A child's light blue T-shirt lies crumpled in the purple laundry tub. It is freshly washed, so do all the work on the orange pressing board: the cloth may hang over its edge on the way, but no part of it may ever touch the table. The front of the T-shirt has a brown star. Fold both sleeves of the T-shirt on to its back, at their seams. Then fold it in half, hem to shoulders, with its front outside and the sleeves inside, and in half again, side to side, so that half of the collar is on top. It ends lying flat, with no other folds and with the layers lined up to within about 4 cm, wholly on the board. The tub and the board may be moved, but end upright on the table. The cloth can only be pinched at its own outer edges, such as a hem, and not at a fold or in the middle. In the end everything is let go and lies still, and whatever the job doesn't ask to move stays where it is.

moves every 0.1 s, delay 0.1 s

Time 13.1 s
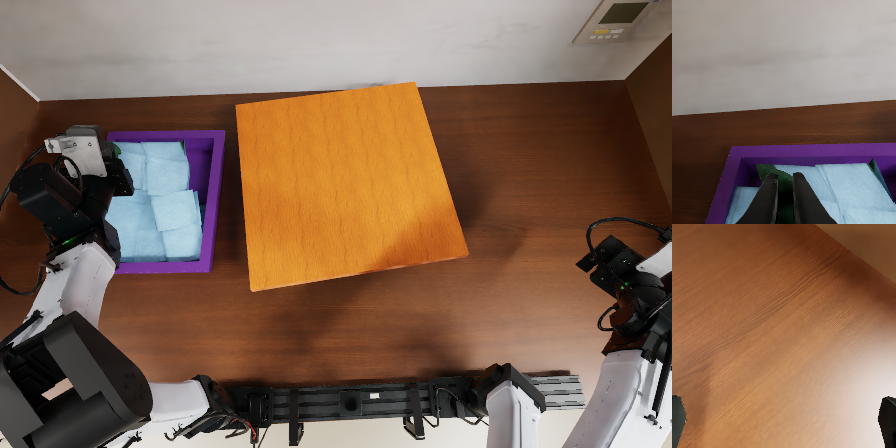C569 R618648289550565557575501434095 L391645345486529595598514511009

L510428491510502511500
L509417494511500513500
L509409497512499515500
L509408498511496516500
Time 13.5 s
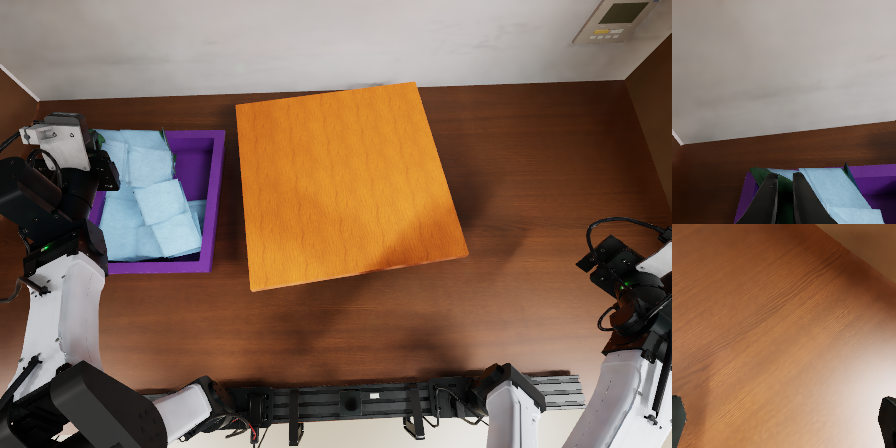C569 R618648289550565557575501434095 L393625341485520597597523511009

L510409498509495516500
L510410499508493516500
L510409498508491517500
L511409497508490517500
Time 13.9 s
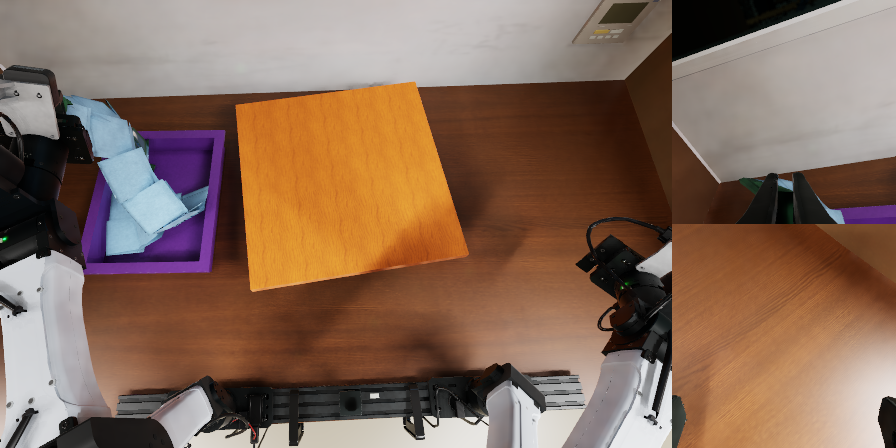C569 R618648289550565557575501434095 L397600340479513597592536515009

L511410497508488517500
L512410497508486517500
L511414500507485516500
L508427503505484514500
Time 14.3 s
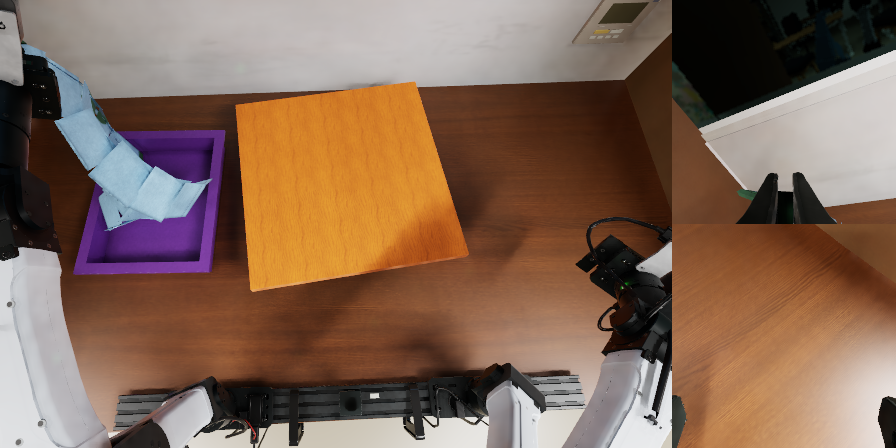C569 R618648289550565557575501434095 L404570338470501595583549526009

L506436505503484513500
L503452504502486510500
L501462503503488508500
L498479502502491504500
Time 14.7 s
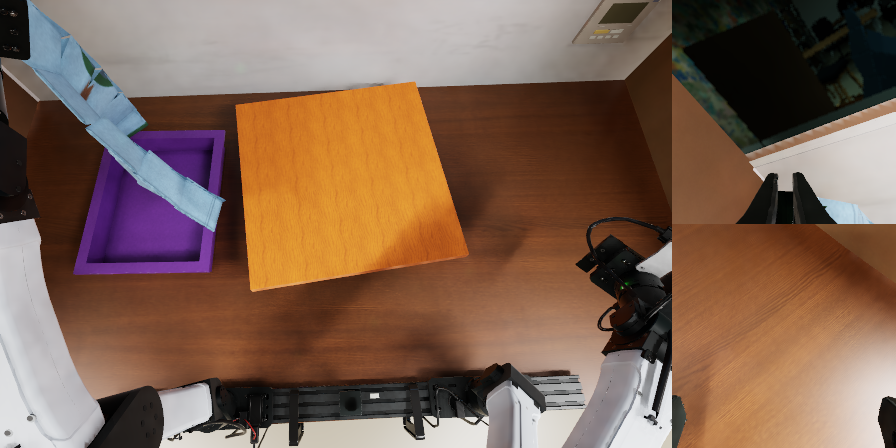C569 R618648289550565557575501434095 L407552339460494591573558536009

L498490504501494502500
L498497505500496501500
L500499506
L502498506
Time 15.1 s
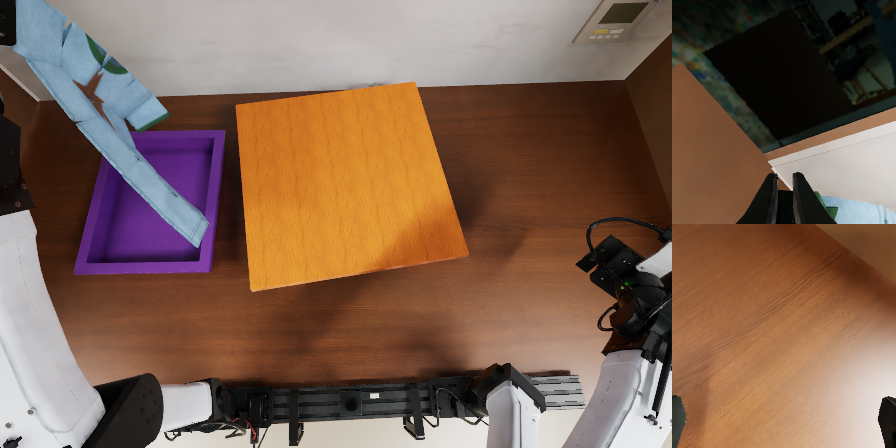C569 R618648289550565557575501434095 L406550338456493589570560539009

L502498506
L501499505
L500499503
L501498501
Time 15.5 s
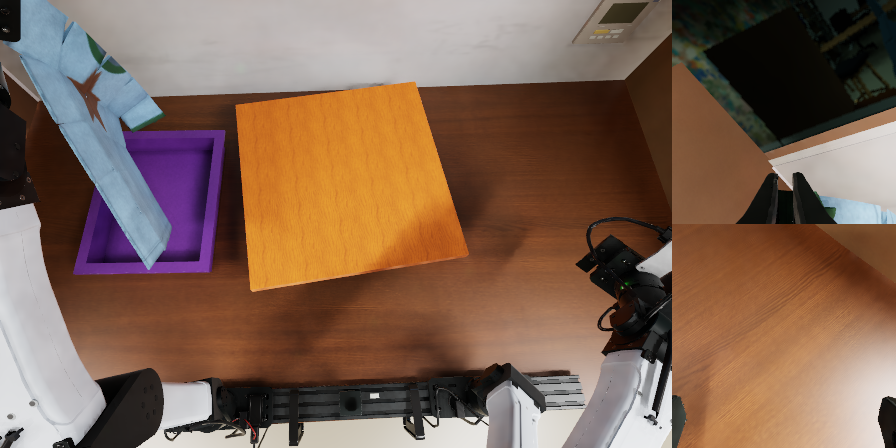C569 R618648289550565557575501434095 L406550340455494589570560540009

L501497500
L501498500
hold
hold
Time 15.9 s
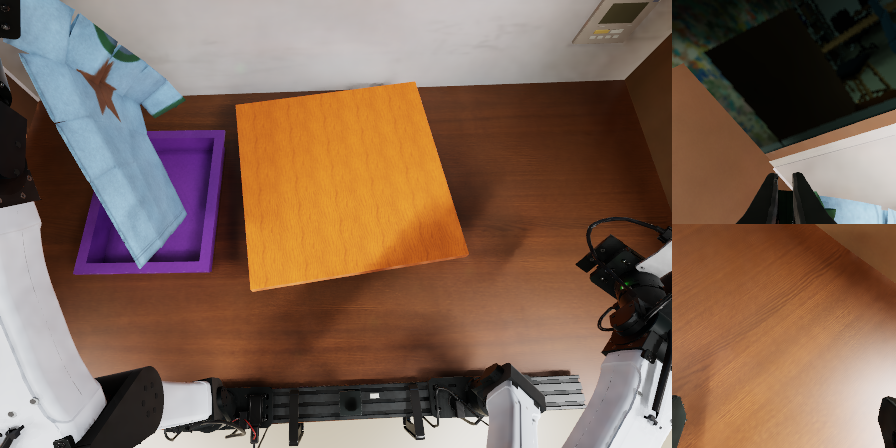C569 R618648289550565557575501434095 L406550340455493589570559540009

hold
hold
hold
hold
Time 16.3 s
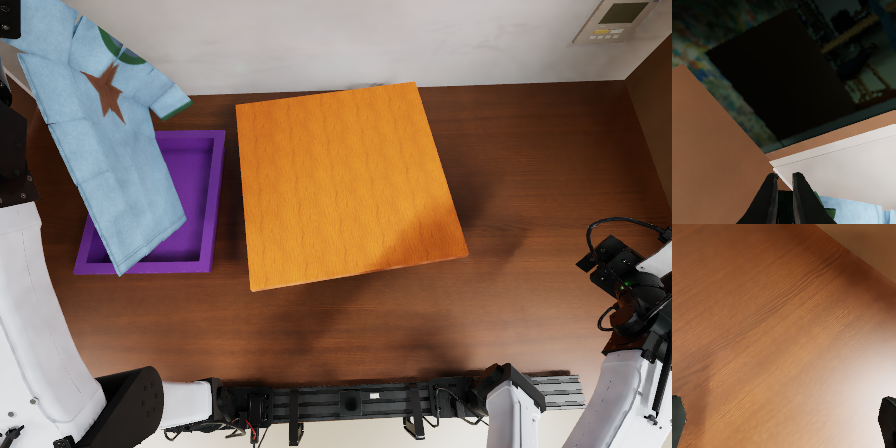C569 R618648289550565557575501434095 L406550340455493589570559540009

hold
hold
hold
hold
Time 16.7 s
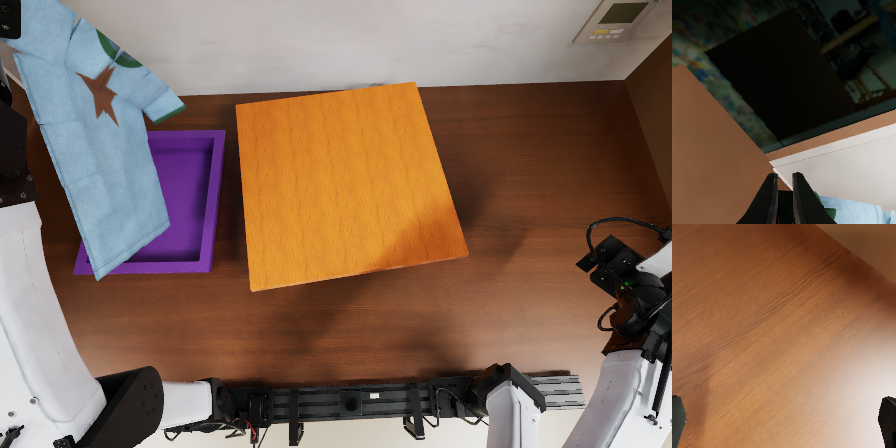C569 R618648289550565557575501434095 L406550340455493589570559540009

hold
hold
hold
hold
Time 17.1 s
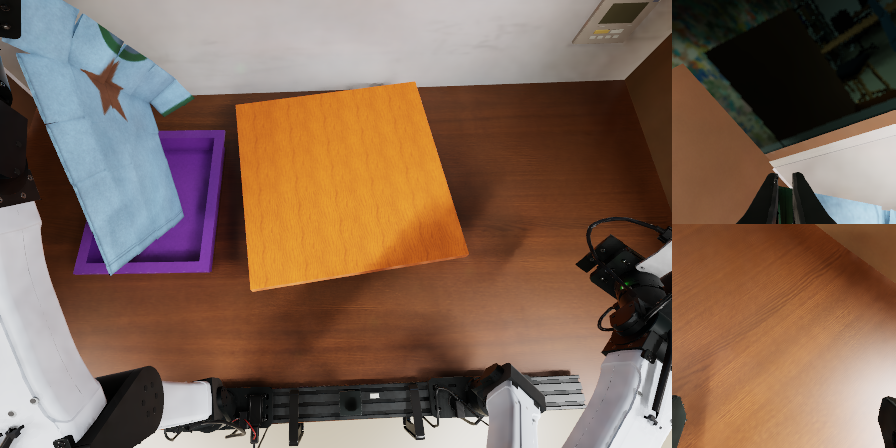C569 R618648289550565557575501434095 L406550340455493589570559540009

hold
hold
hold
hold
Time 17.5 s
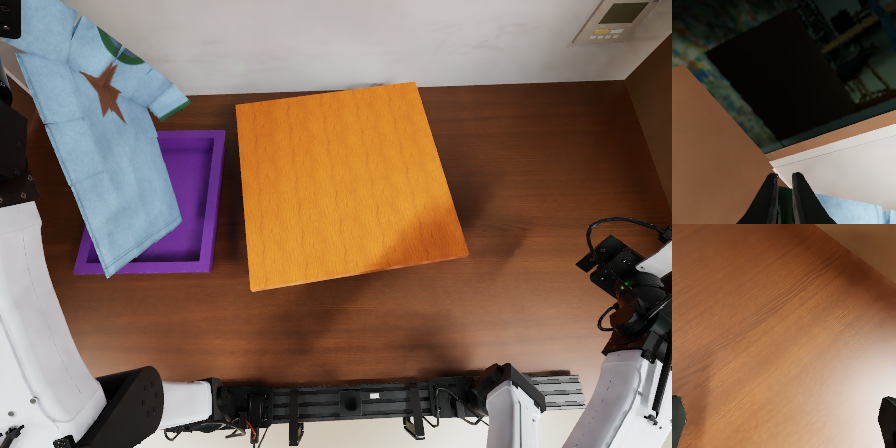C569 R618648289550565557575501434095 L406550340455493589570559540009

hold
hold
hold
hold
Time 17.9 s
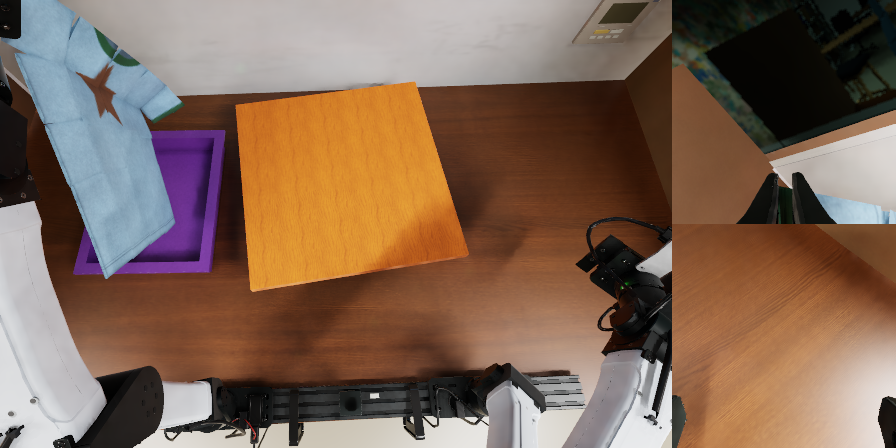C569 R618648289550565557575501434095 L406550340455493589570559540008

hold
hold
hold
hold
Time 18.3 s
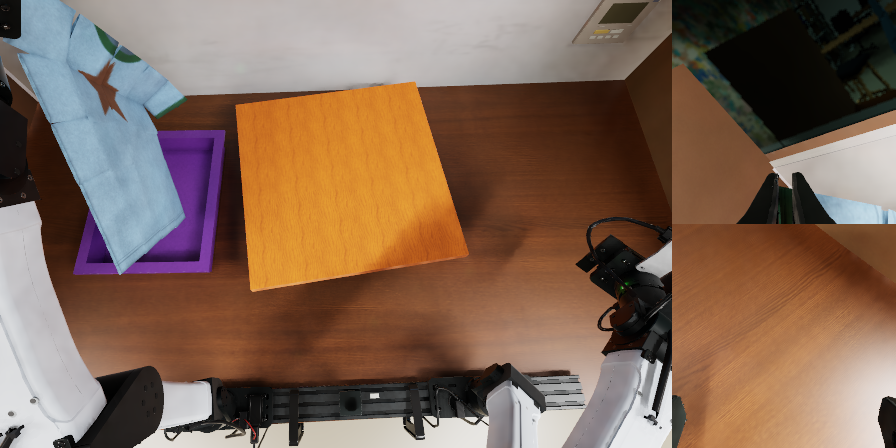C569 R618648289550565557575501434095 L406550340455493589570559540008

hold
hold
hold
hold
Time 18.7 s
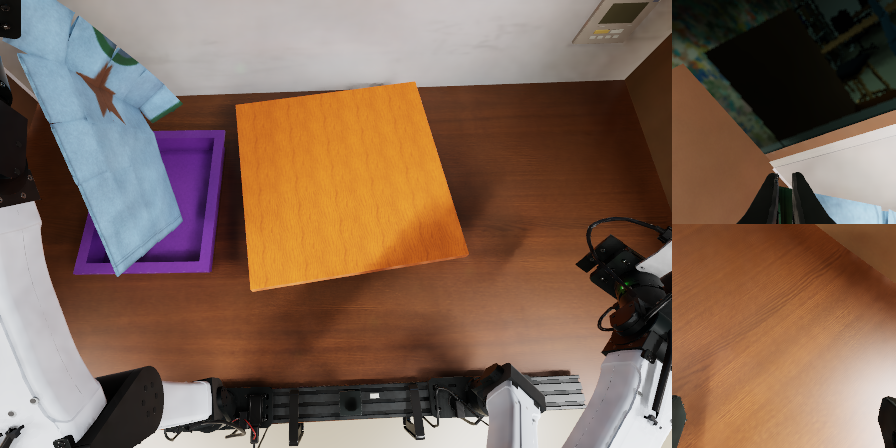C569 R618648289550565557575501434095 L406550340455493589570559540008

hold
hold
hold
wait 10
L500501500500500500506
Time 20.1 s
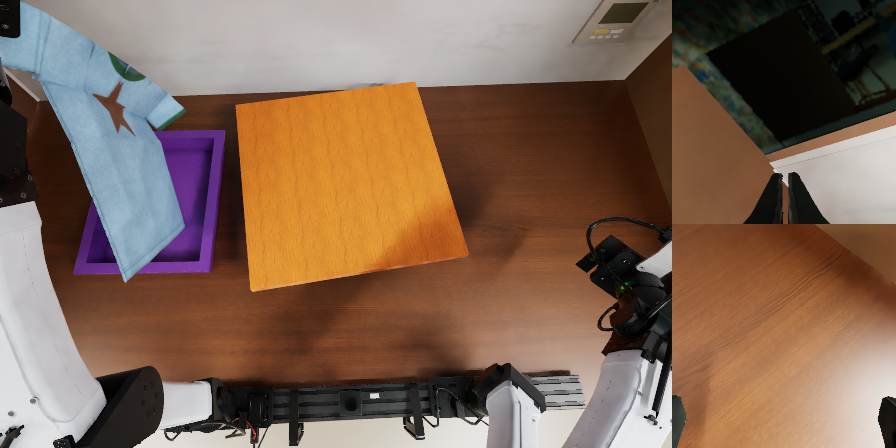C569 R618648289550565557575501434095 L406549340455493589570559540005

hold
L500502500500500500506
L500503500
L500503500499500499506
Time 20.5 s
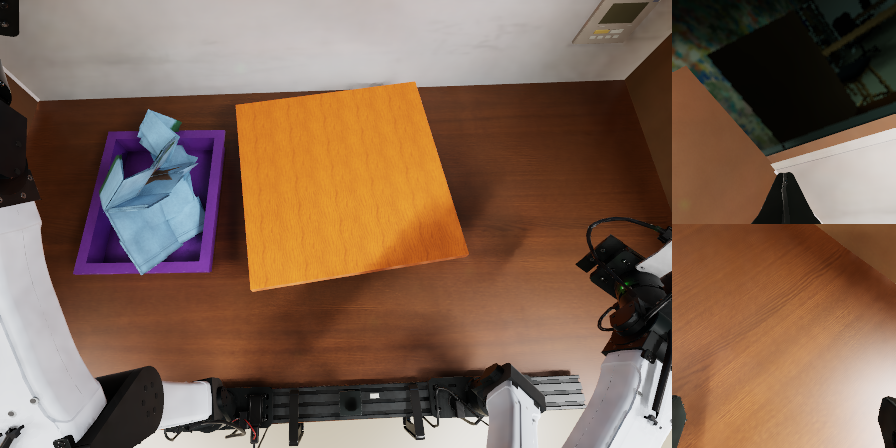C569 R618648289550565557575501434095 L406549340455492589570559541000

L500504500
L500502499
L500502500
L500502499
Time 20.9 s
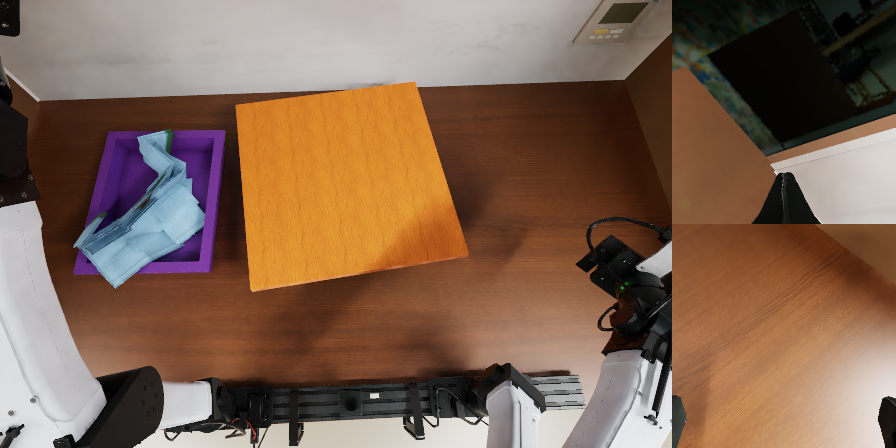C569 R618648289550565557575501434095 L406549340455492589570559541000

hold
hold
hold
hold
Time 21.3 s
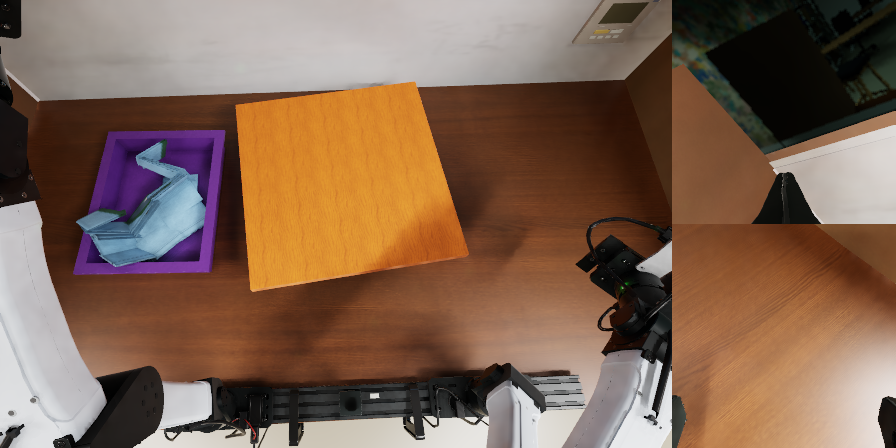C569 R618648289550565557575501434095 L406550340455493589570559540000

hold
hold
hold
hold
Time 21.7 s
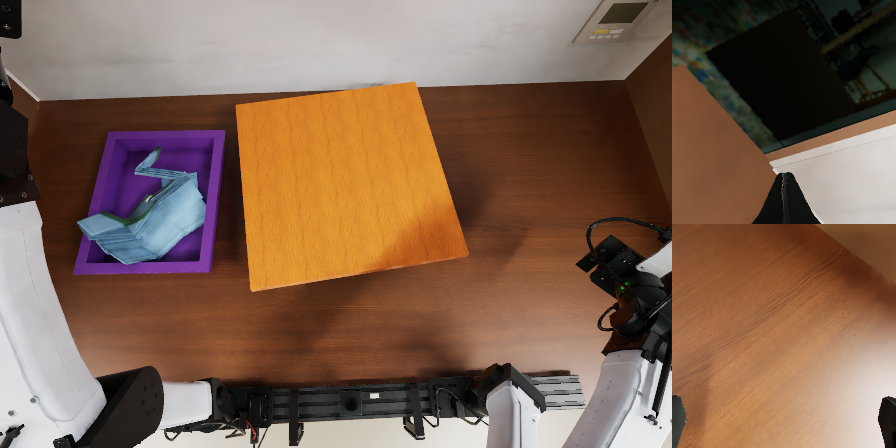C569 R618648289550565557575501434095 L406550340455493589570559540000

hold
hold
hold
hold
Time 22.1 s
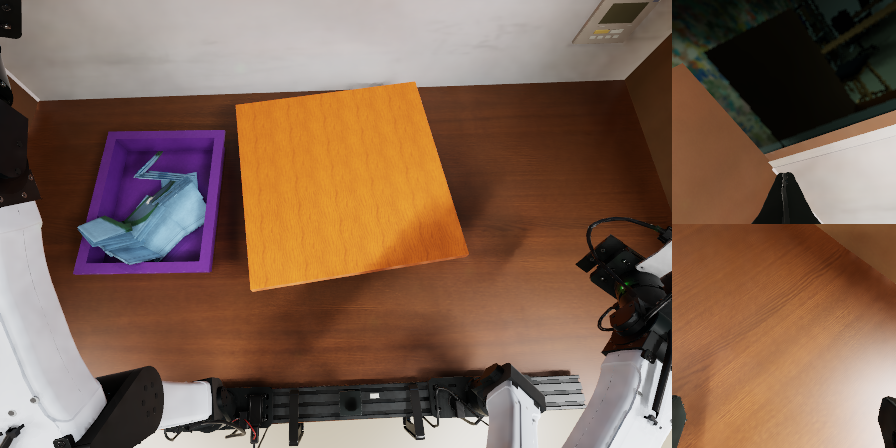C569 R618648289550565557575501434095 L406550340455493589570559540000

hold
hold
hold
hold
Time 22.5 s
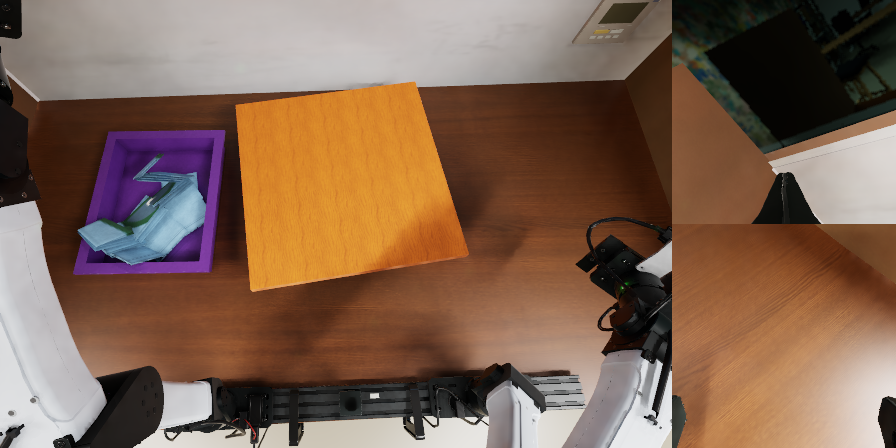C569 R618648289550565557575501434095 L406550340455493589570559540000

hold
hold
hold
hold
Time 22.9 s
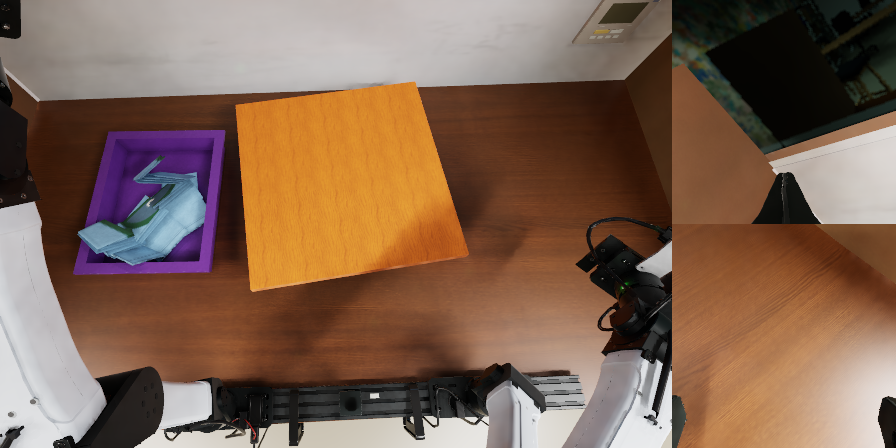C569 R618648289550565557575501434095 L406550340455493589570559540000

hold
hold
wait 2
L499518497495501496514
L498535493489501492507
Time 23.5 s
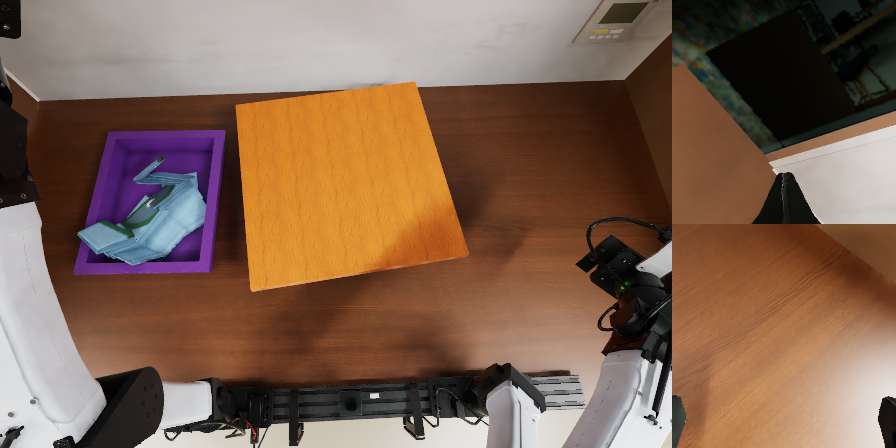C569 R618648289550565557575501434095 L406551339455495589571559539005

L497556488483501485500
L495565485481500480500
L493571483481498476510
L494573484481496475510
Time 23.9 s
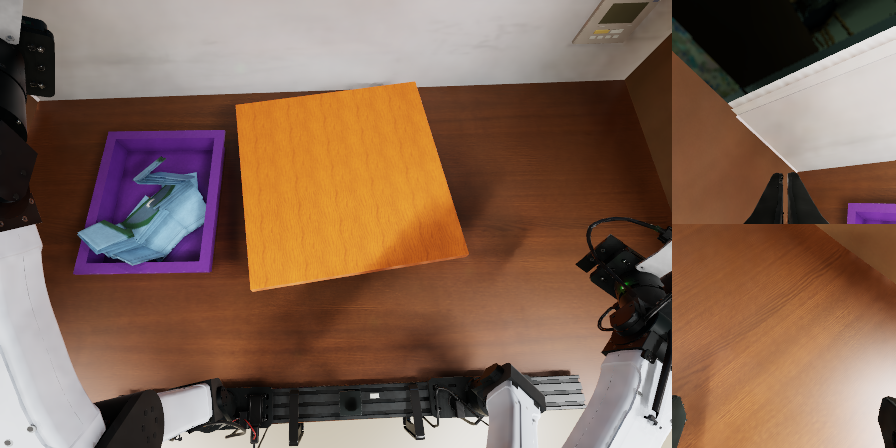C569 R618648289550565557575501434095 L406574333456527586581554524009

L494574485481495473511
L494574485481493472506
L494574485481491472508
L495577487481490471506
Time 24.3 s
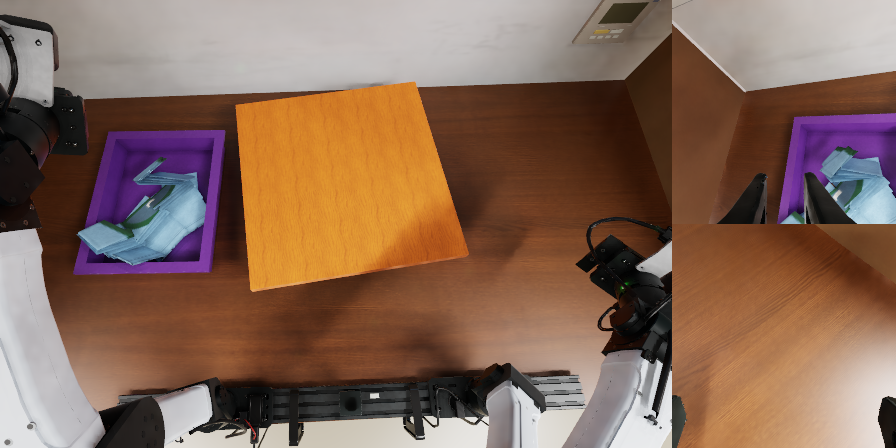C569 R618648289550565557575501434095 L405600325462560570592536519022

L495580488480488471509
L494585490478486470506
L495582491478485471507
L495578491480485473505
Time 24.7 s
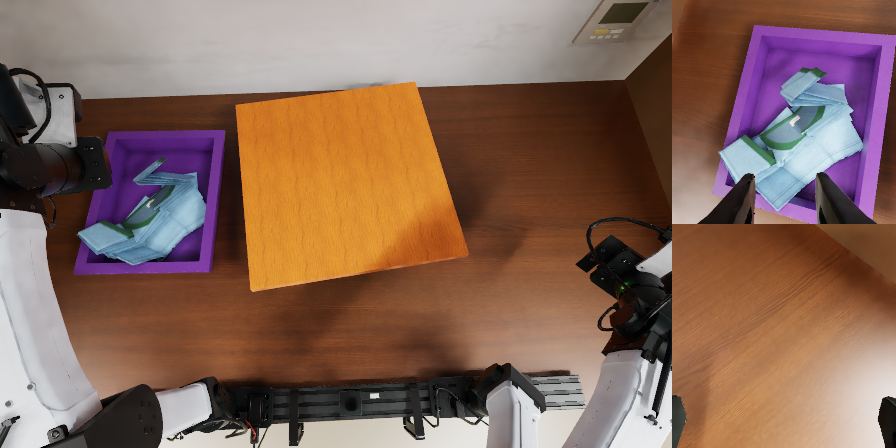C569 R618648289550565557575501434095 L404625318475585547596514526033

L496560494485487479505
L497545495489490484500
L498526499494493490500
L498516501497496493500
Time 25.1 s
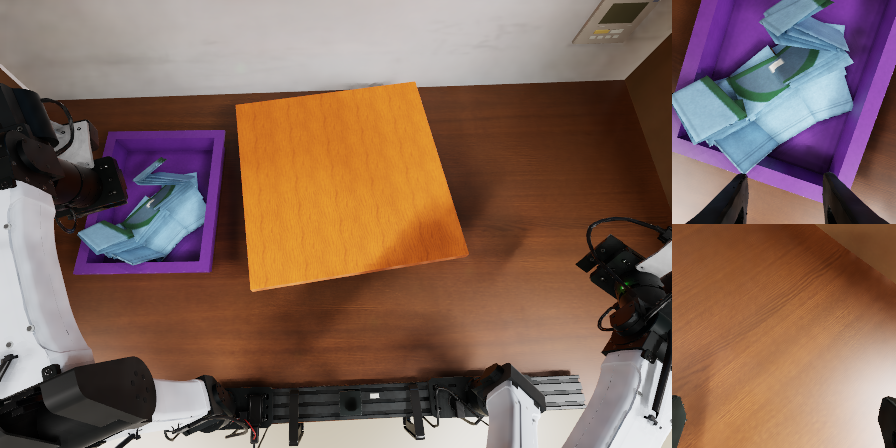C569 R618648289550565557575501434095 L404640315486594532594502535037

L498511502498498496500
L497511502498499496500
L497511502497499497500
L497511501497499497500
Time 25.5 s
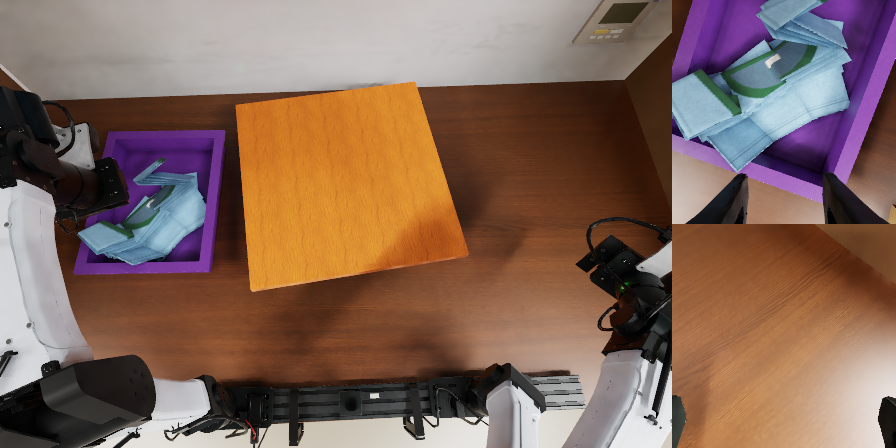C569 R618648289550565557575501434095 L404640315487594532593500536037

L497509501498499498500
L498504501
hold
hold
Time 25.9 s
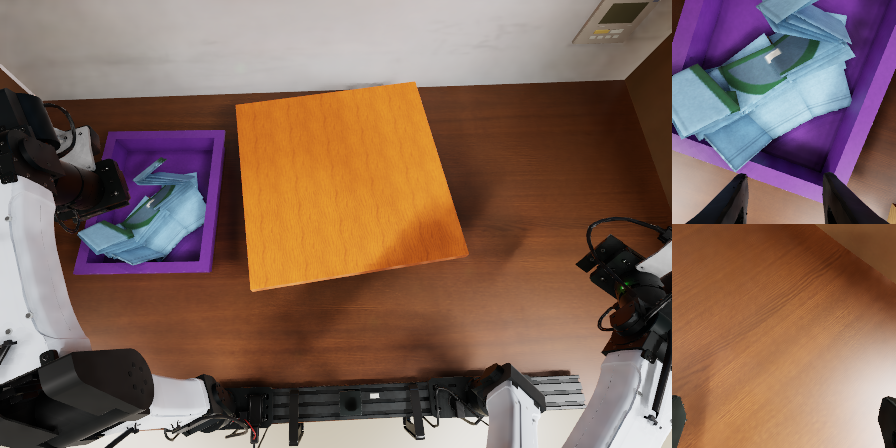C569 R618648289550565557575501434095 L403642315489595530593499537037

hold
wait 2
L494503515501501500500
L488506530501502500500
L480508550502504501500
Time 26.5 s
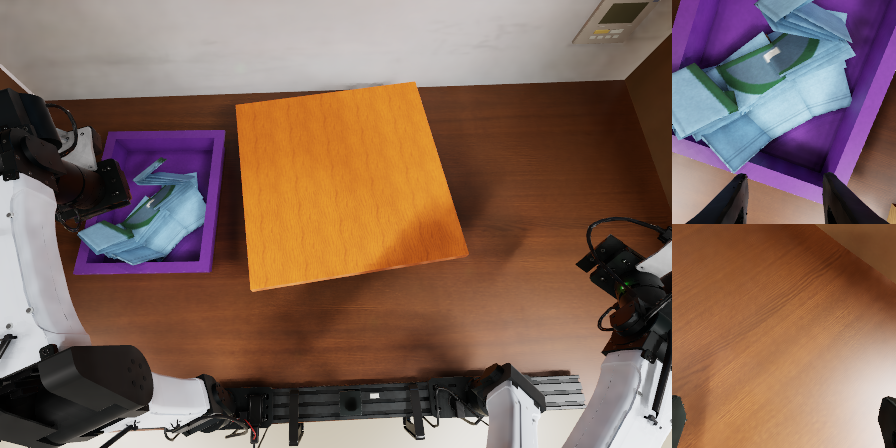C569 R618648289550565557575501434095 L402646318490596528593499537037

L475505561505505502500
L475503564506506503500
L476502562506507503500
L482499549505507503500
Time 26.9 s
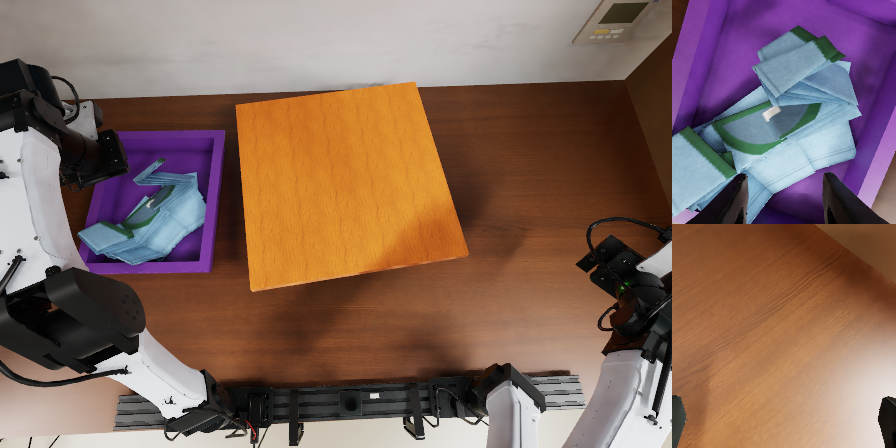C569 R618648289550565557575501434095 L393651338491595530594498535037

L489497536504507503500
L495492520503506503500
L499489511504505503500
L501489506503504502500
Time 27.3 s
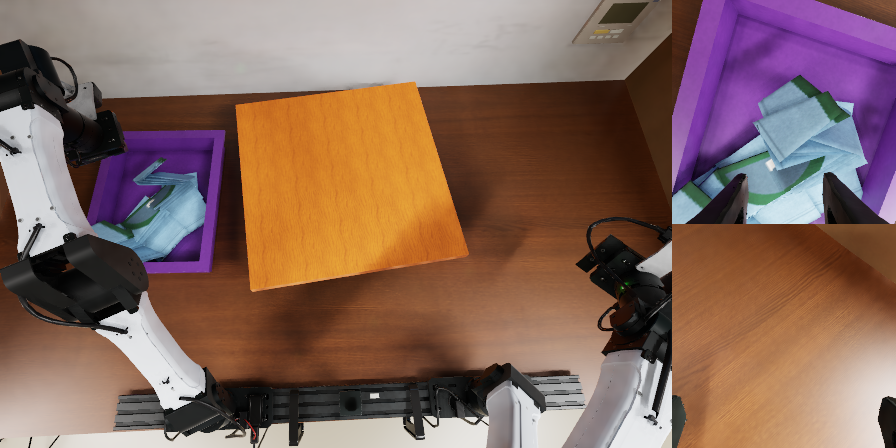C569 R618648289550565557575501434095 L390653346491595531595498532037

L502490505503503502500
L502490505503503502500
L502492504502503502500
L501492504502503502500
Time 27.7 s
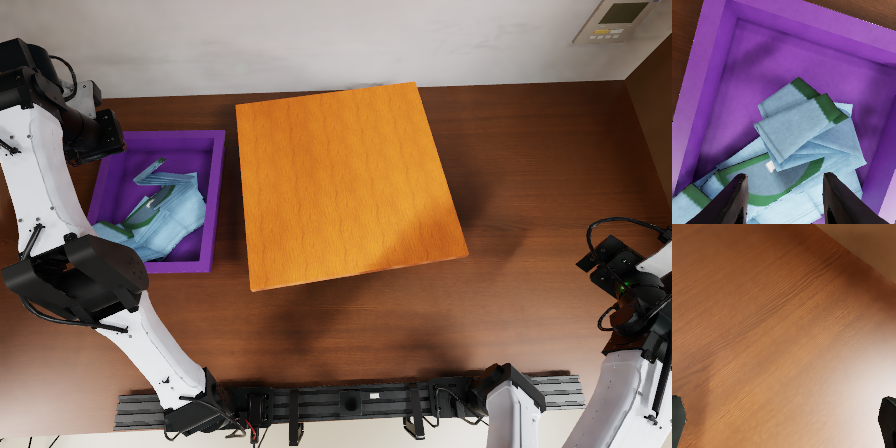C569 R618648289550565557575501434095 L390652347491594532595498532037

L502494503502502502500
L503499501
L502501500
L501502499
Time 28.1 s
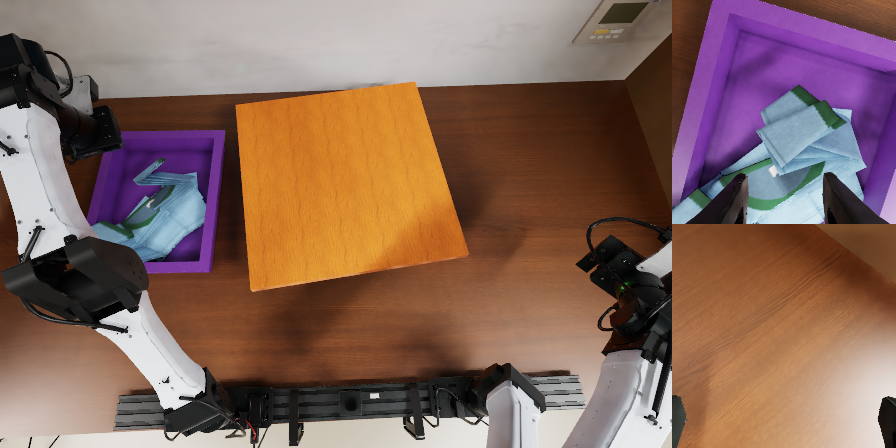C569 R618648289550565557575501434095 L389650347490594534595499530037

L501502499
hold
L501497499
L501495499
